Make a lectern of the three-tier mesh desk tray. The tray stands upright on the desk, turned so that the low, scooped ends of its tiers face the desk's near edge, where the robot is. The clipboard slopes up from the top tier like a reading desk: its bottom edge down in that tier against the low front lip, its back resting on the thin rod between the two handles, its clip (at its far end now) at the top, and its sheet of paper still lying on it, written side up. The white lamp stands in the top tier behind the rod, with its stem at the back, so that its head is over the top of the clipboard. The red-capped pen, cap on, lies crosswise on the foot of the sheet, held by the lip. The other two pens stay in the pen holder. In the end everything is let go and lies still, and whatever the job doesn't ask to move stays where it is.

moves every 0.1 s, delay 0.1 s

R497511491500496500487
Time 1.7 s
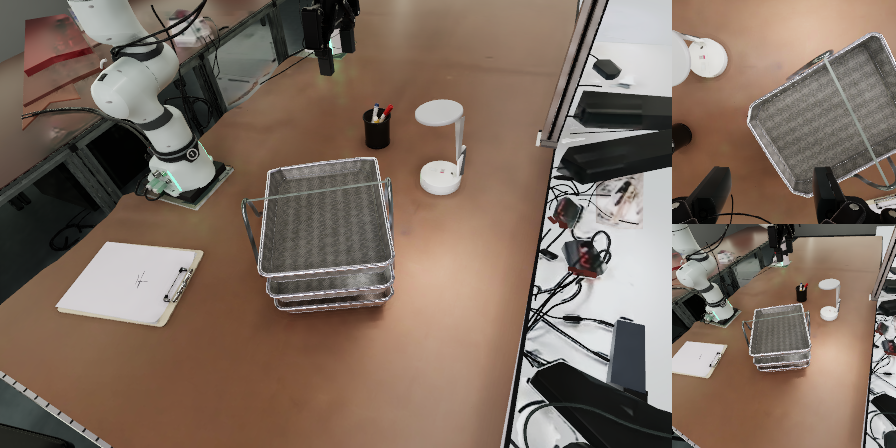C548 R491577416502600501454502411065e385518460

R494523481500492500487
R493528477499492500488
R493526479499491500485
R492523482499490500490
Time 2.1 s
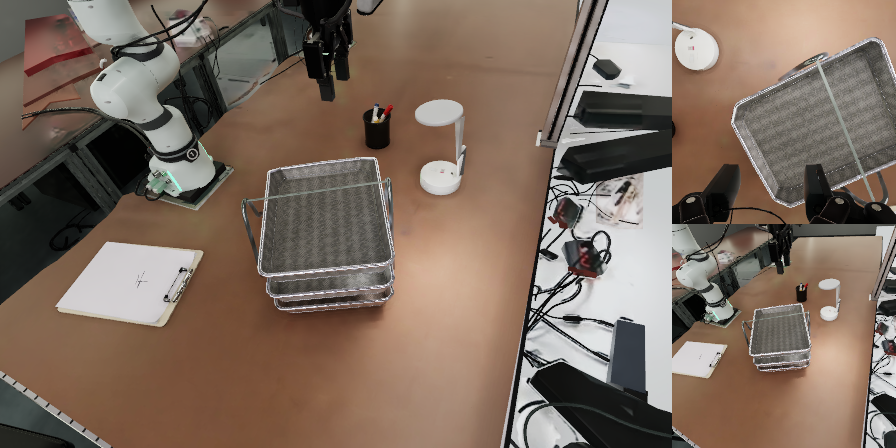C548 R489585410501600501461501408051e385518459

R490525479500490500491
R489526478500490500500
R489525480499490500500
R488525480499490500500
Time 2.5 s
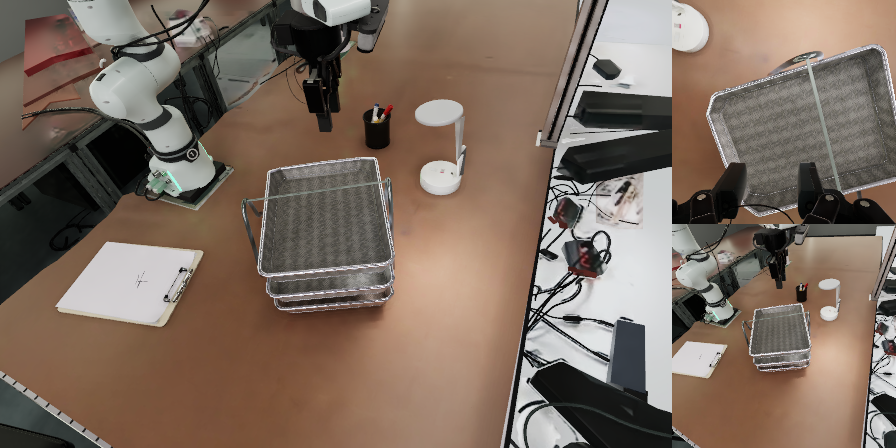C548 R484597401501600501478501403041e384518458

R487525480500490500500
R488523480500491500500
R491520482499493500500
R495515487499495500500
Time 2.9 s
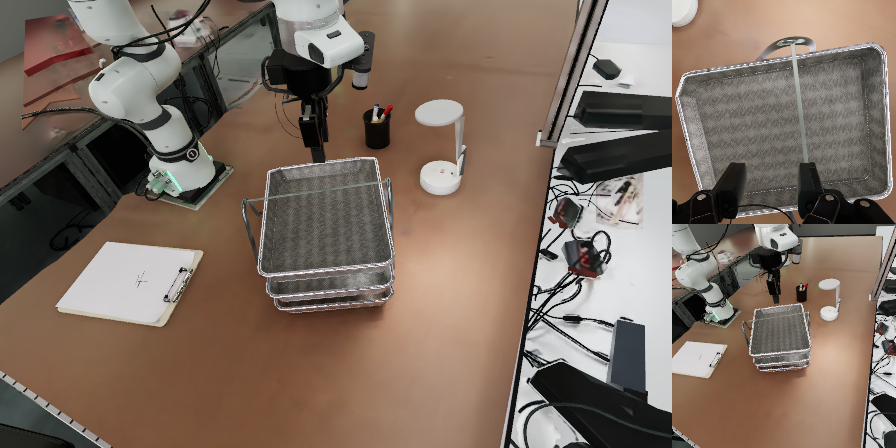C548 R479607392500600501491501400041e384518456

R496512490500496500500
R496510490500496500500
R496509491500497500500
R498507493500498499500
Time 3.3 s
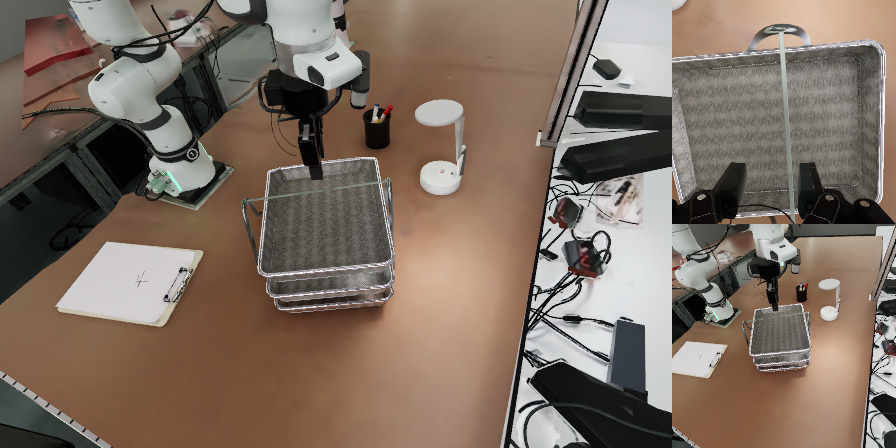C548 R477612388500600500497500400041e385519455

R498505495500498499500
R498505495500498500500
R498506496500498500500
R499505495
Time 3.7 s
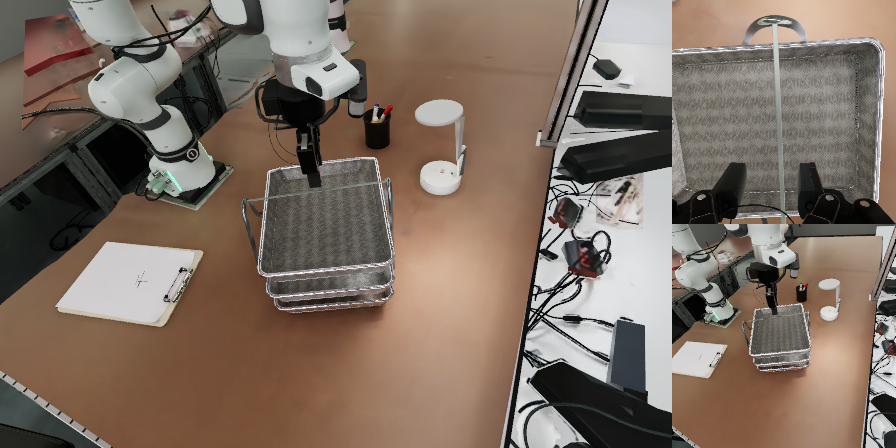C548 R476614386500600500500500400041e385519455

R498505495500498500500
R499502497
hold
hold
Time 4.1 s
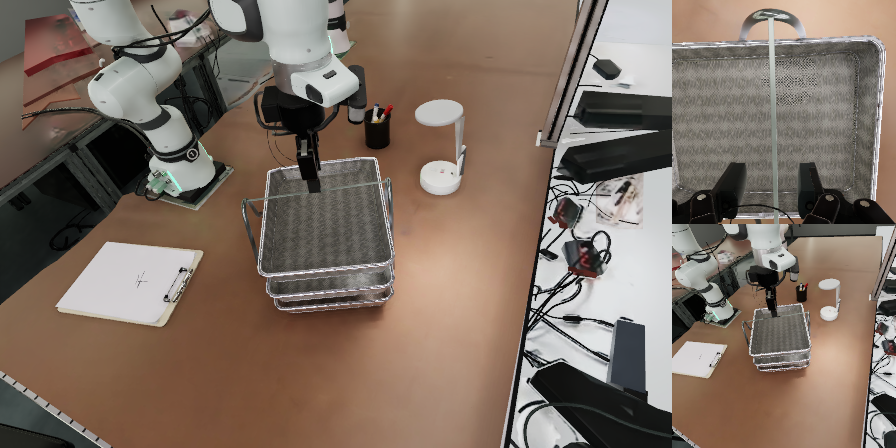C548 R475616384500600500502500400041e386519454

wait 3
R500515500
R499530500
R498535499
R499525499
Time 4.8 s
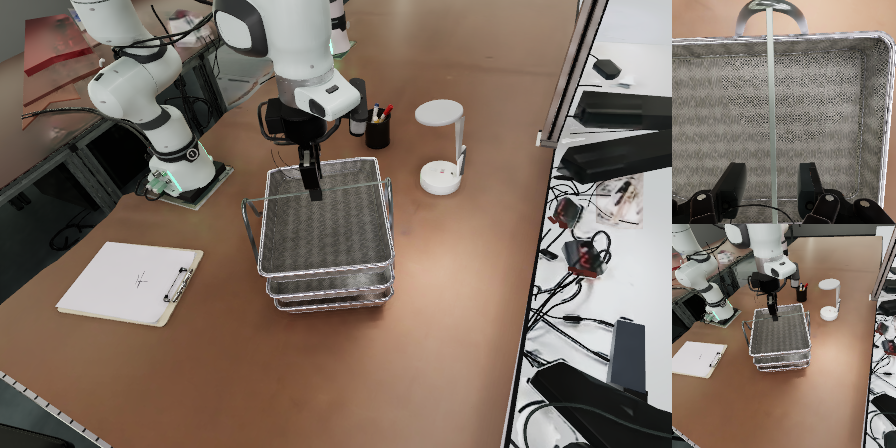C548 R475624384499600500502500400041e387520453

R499515500
R500509501500500499460
R500505500499500499460
R500499499500500499460
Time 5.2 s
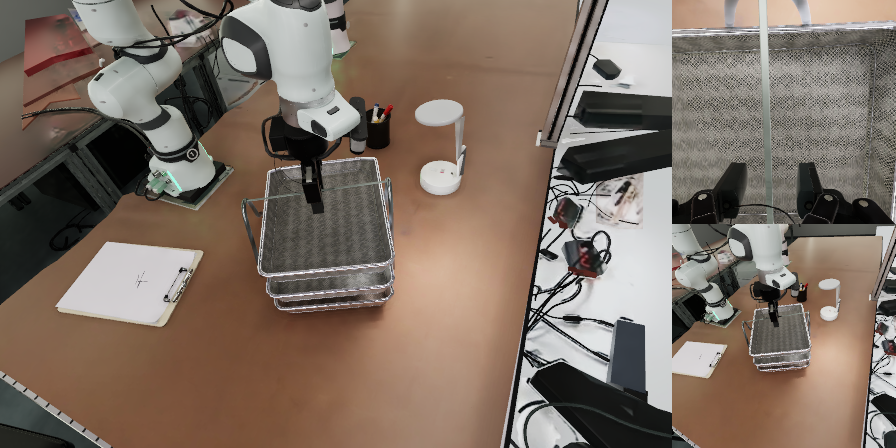C548 R475631384500600500502500400036e389521453

R499498500500500500468
R499499500500500500474
R499500501500500500481
R499500501500500500488
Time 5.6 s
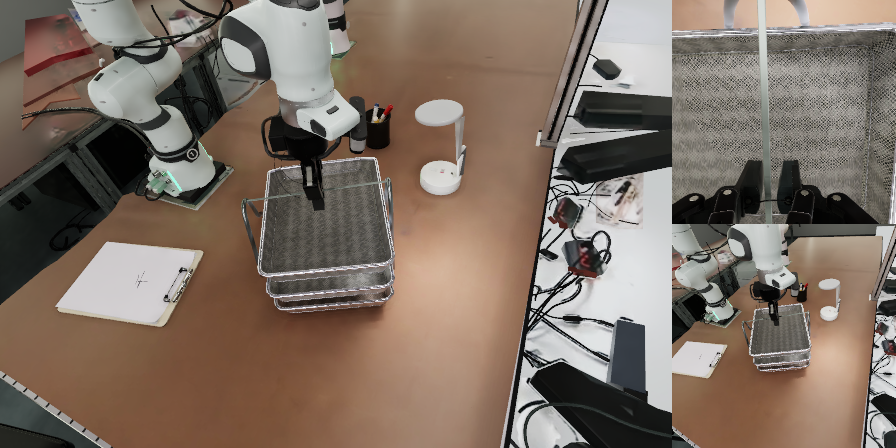C548 R475630384500600500502500400012e388521453

R500500499500500500495
R500500499500501500495
R500500499500501500495
hold
hold
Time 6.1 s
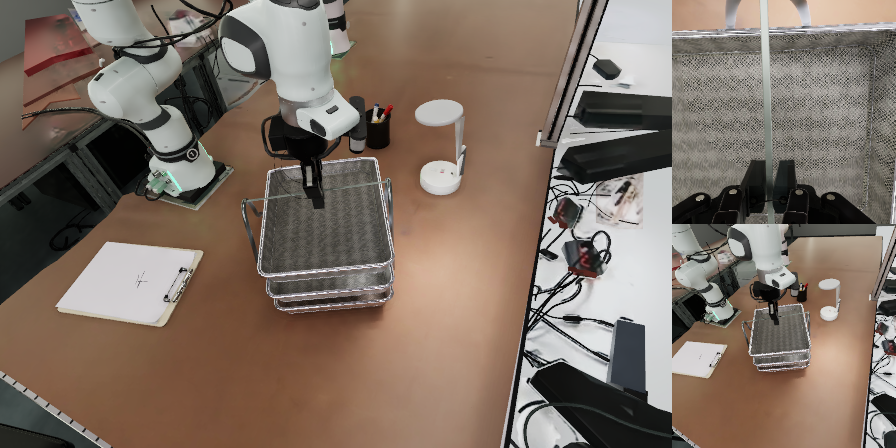C548 R475630384500600500502500400006e388520453

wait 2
R500486500
R500473500
R500452500
R501439502
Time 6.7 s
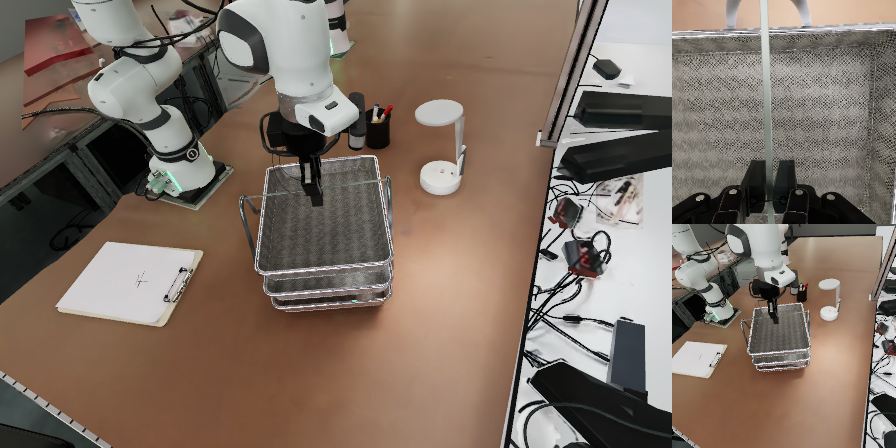C548 R475625384500600500501500400006e388520453

R500460503
R501487502
R501503501
R502497500
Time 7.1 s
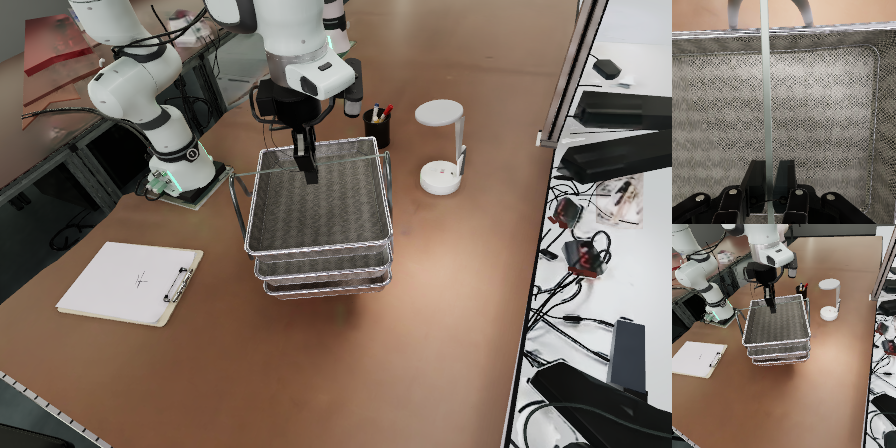C548 R474614384500600501501501400006e385519455

R502488500
R500490501
R500497502
hold
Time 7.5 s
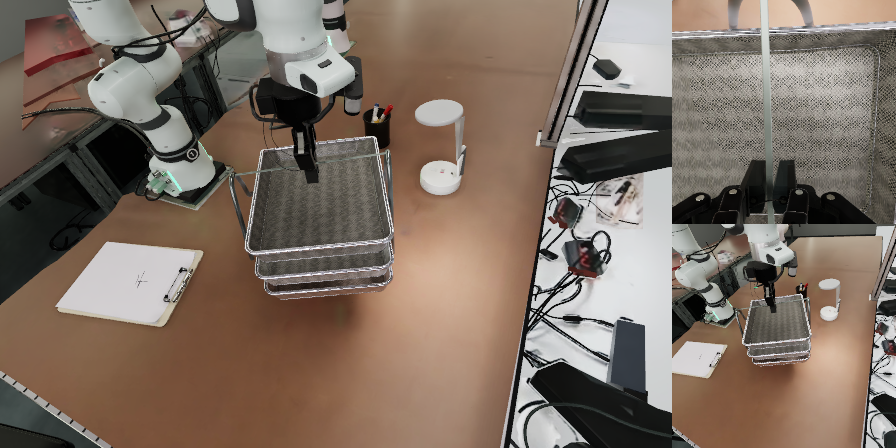C548 R474613384500600500501500400006e384519455

R502499500
R501497499
hold
hold
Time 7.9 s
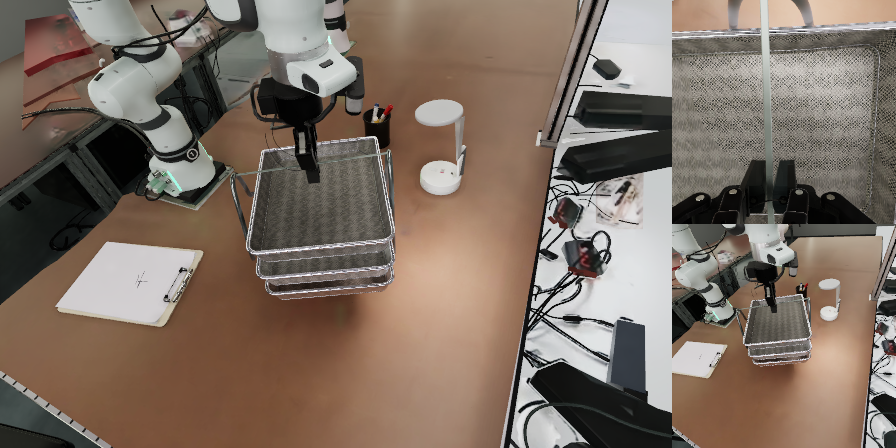C548 R475613384500600500501500400006e385519455

hold
hold
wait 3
R496501512500492500495
R492501525500485500495
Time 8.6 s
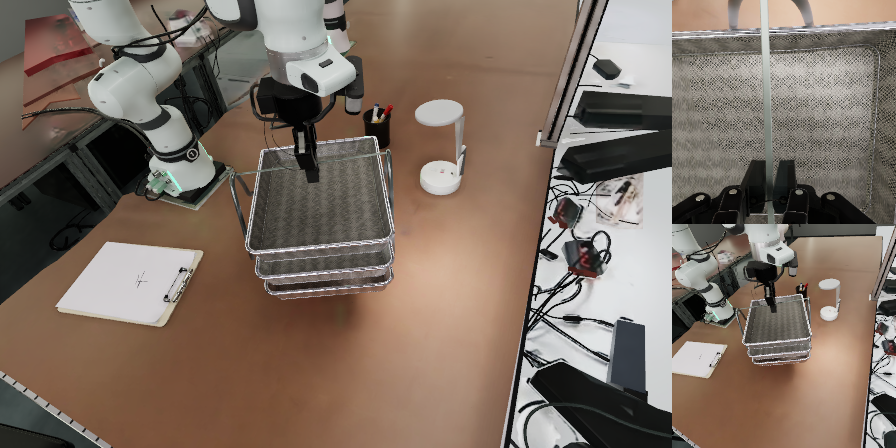C548 R475613384500600500501500400006e384519455

R489501535500482500495
R489501534500481500495
R490502532500481500495
R490502531499482499495
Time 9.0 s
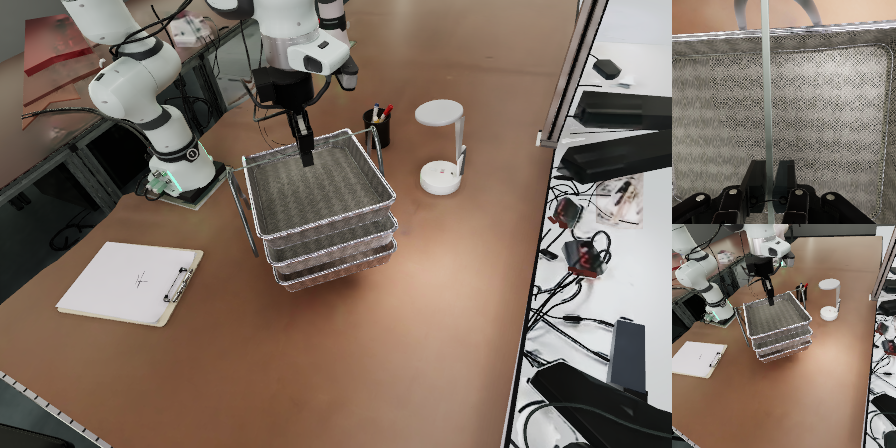C548 R471613397499600501527501404005e376516460

R490501532499482499495
R489500533500481499495
R490501533500481500495
R491501532500482499495
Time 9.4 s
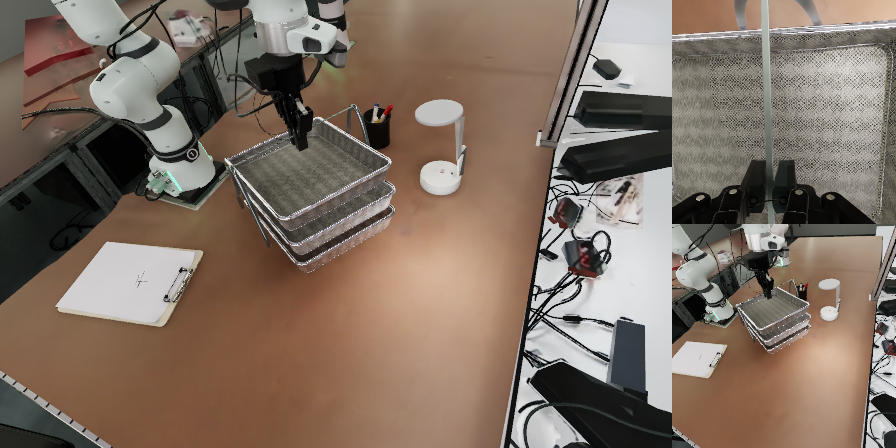C548 R466613411499600500553500415005e366514466

R490501532499481499495
R490501532500481499495
R490501532500482500495
R491501532500481500495
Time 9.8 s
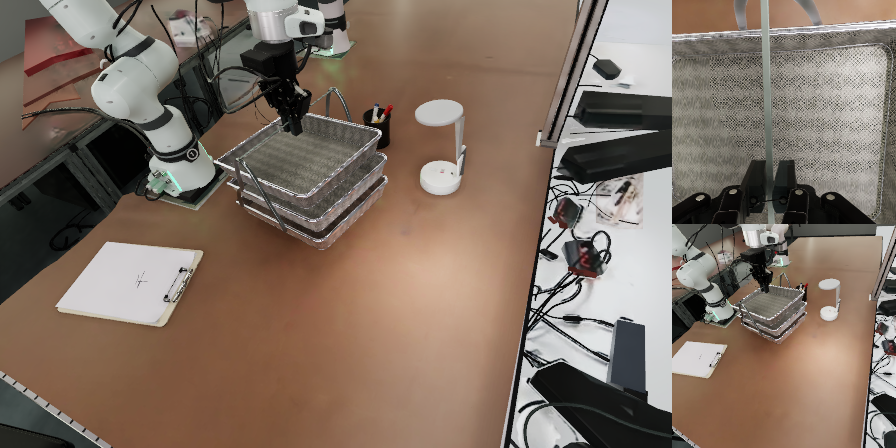C548 R461614426500600500577500437005e355514470

R493511525500485500495
R494518516500491499495
R498522508500494499495
R501515507499495499495
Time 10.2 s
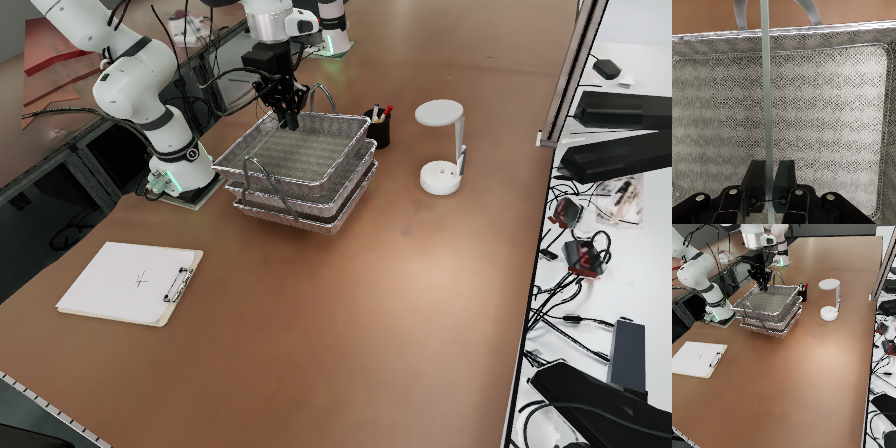C548 R457619436499600500588501453005e349515471

R501507506500497499495
R501506503
R501508500
R502509500
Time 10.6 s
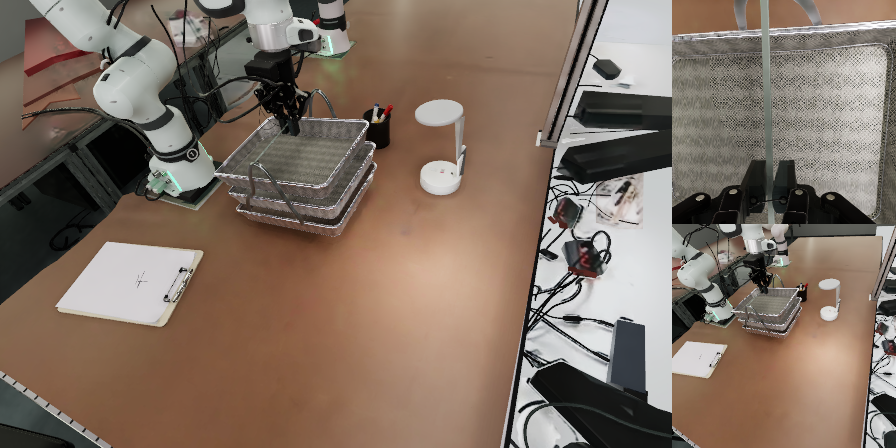C548 R457623438500600500590500456005e349515471

R503508500
R503506499
R501508500
R501509500
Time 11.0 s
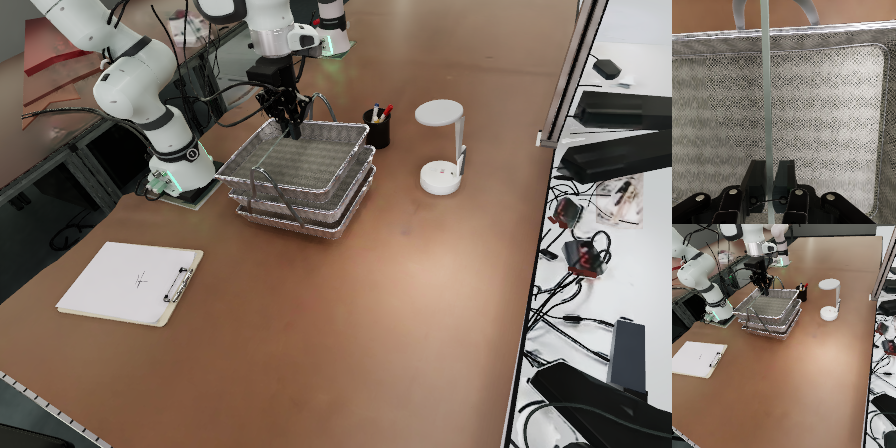C548 R457626438500600500590500456005e350515471

R501507500
R501503500500500500530
R502500499500500500530
R501501500500500500529
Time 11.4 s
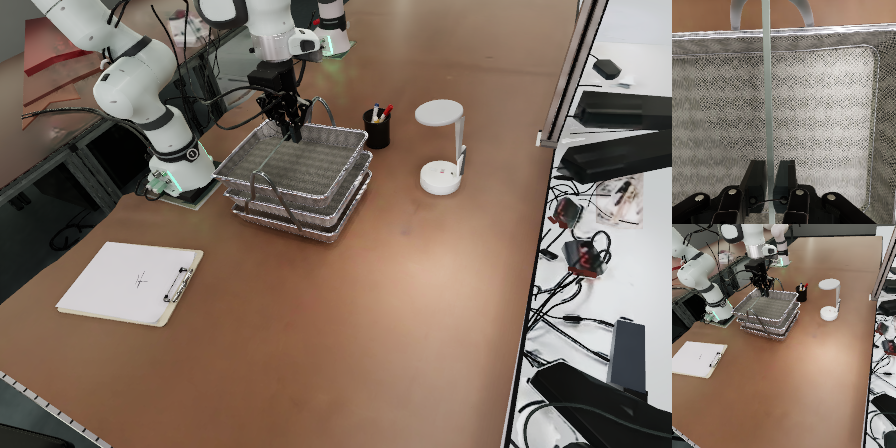C548 R458627438501600500590499456010e351515471

R497507502500500501522
R499508501500500501516
R500504500500500500509
hold
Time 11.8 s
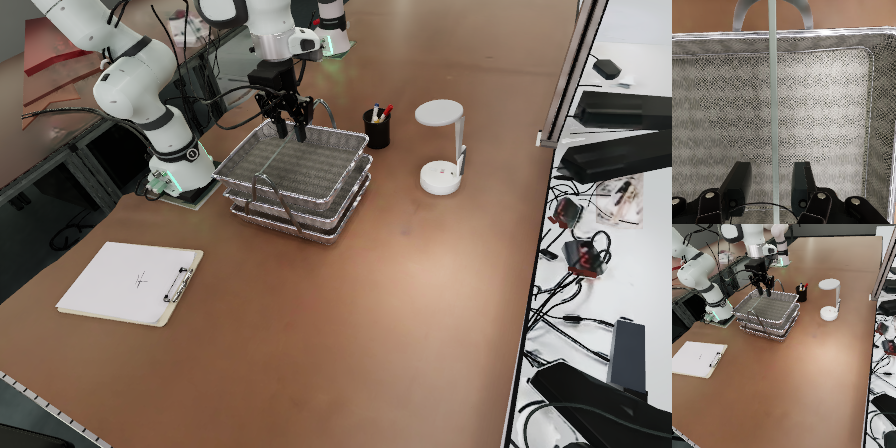C548 R458628438500600500590500456034e351515471

hold
hold
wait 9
R501482500
R501465500
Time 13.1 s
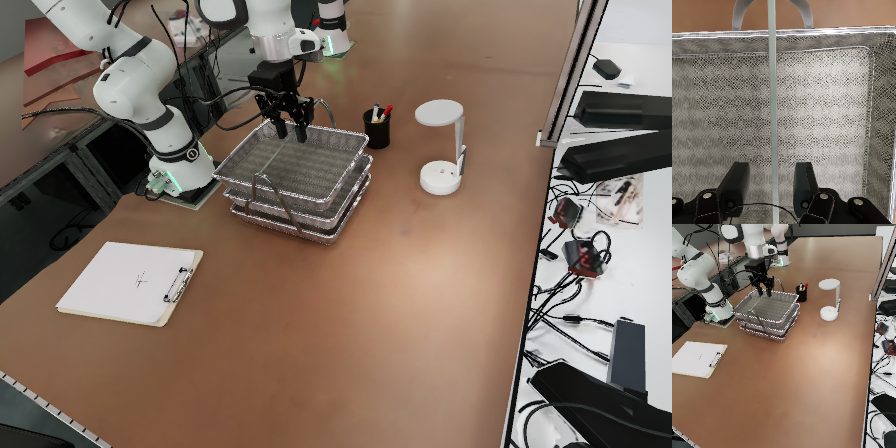C548 R458627438501600500590499456035e351515471

R508463503504504503500
R515478507508509504500
R527500505511512506500
R530508505512513506500
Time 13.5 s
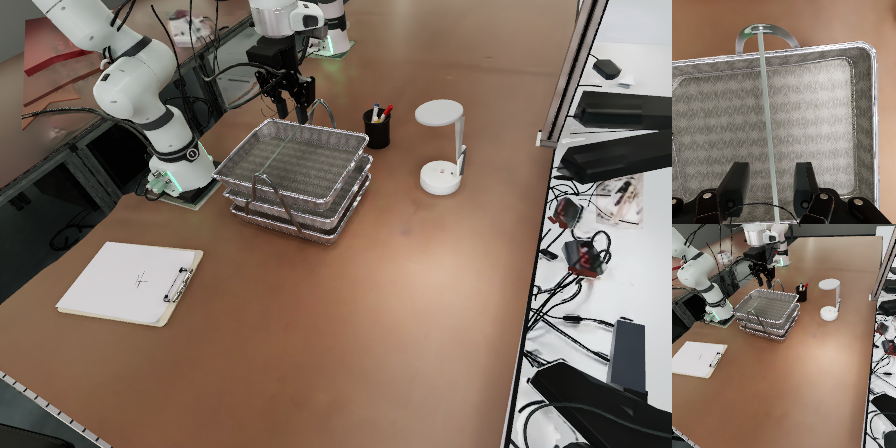C548 R462616439498600507585505448035e354515470

R530508506513514506506
R529507506513514505506
R528506505514513505508
R529507504514513505500
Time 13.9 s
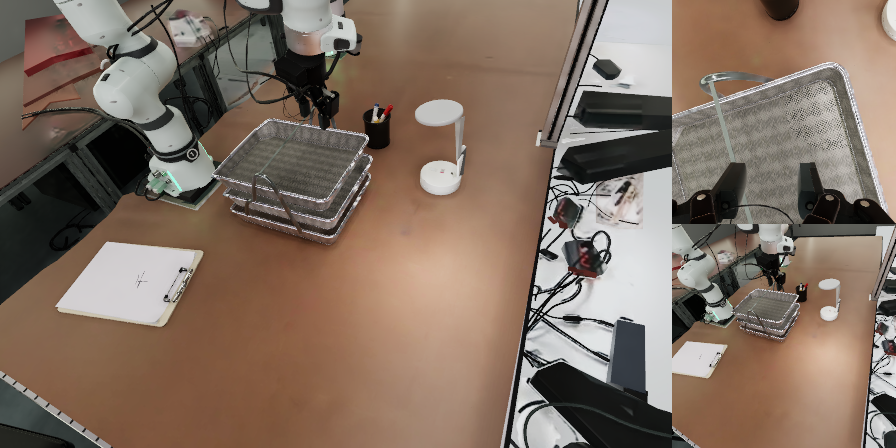C548 R472619441494597524574520436041e371515465

R530507504514513505500
R530506504514513505500
R529506503515512504500
R530506501515512503500
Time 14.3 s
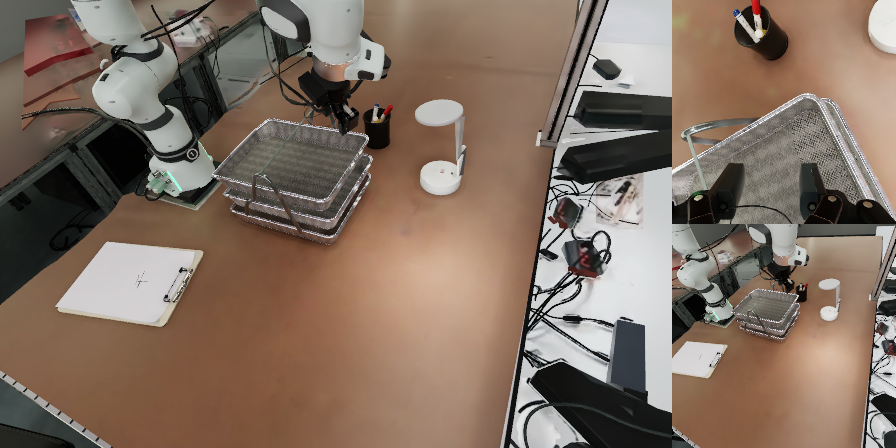C548 R486623442496588547556541428044e390520459

R529505500516512503500
R529505500516511503500
R529504498516510502500
R529504497516510502500
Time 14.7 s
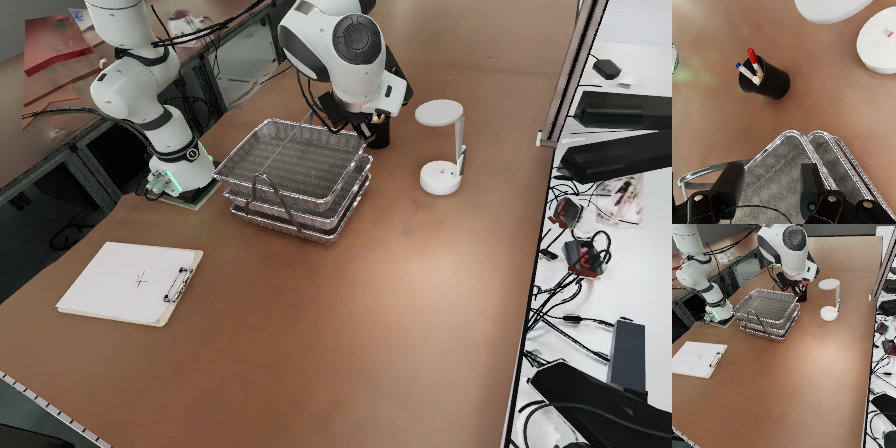C548 R498626442503575566542559431044e403528451

R528502496518510501500
R528501494518509500500
R528502493518509501500
R529501494517509502500
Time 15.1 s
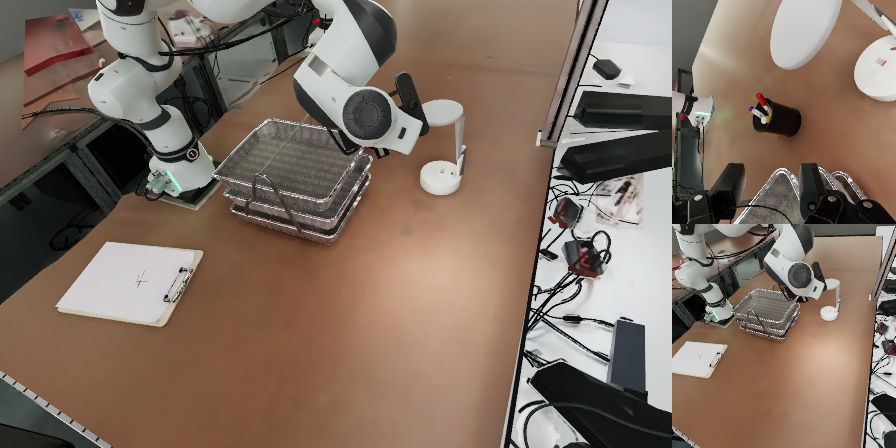C548 R509627439514556582531576443044e413539442

R529501494517509502500
R528501493517509502500
R528501493518509503500
R528501493518508504500
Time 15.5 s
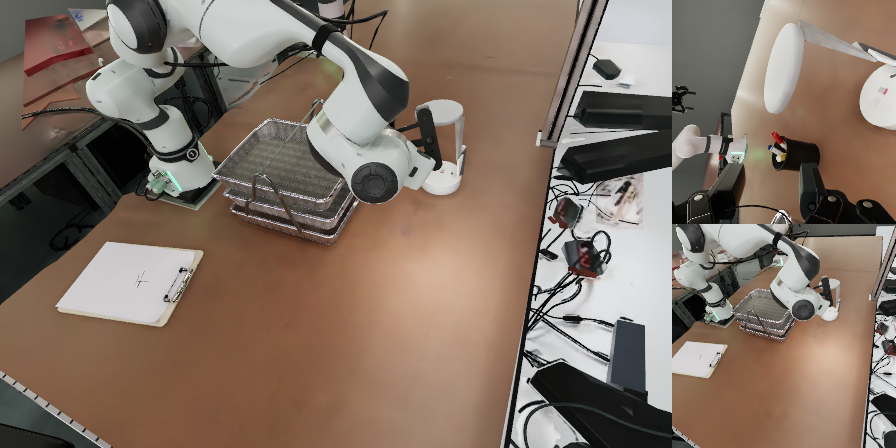C548 R519628437524537590523587457044e418550433

R517500497510504502500
R515500497508503502500
R516496498510504503500
R518500495512505503500
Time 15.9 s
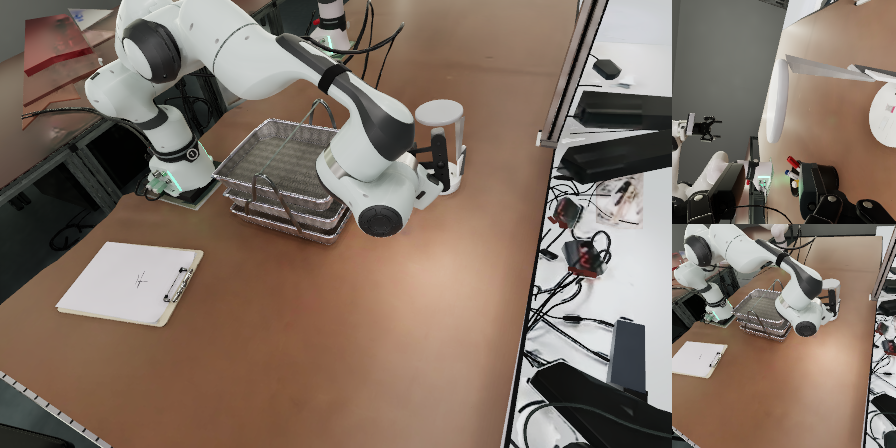C548 R529628434533520592515595474044e422562427

R509504496507503502500
R508499499505502501500
R509495501505501502500
R509501499506502502500
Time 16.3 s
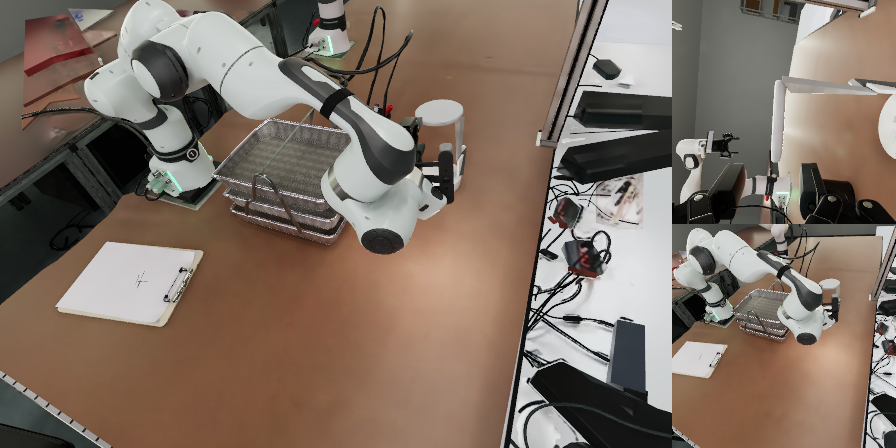C548 R532628432537512592512598483044e423568424

R507503497505502501500
R507499498505502501500
R508498499505501502500
R508501500505501502500
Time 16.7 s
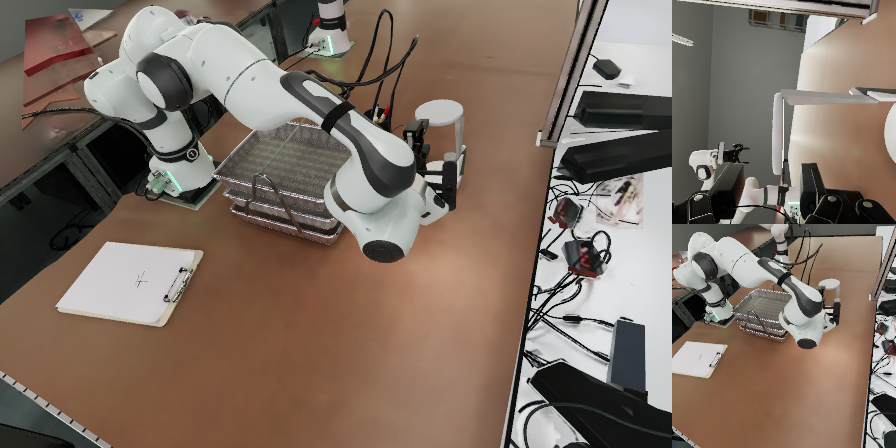C548 R536628431540506591509599490044e423572423

R504502500503501501500
hold
R500497501
hold
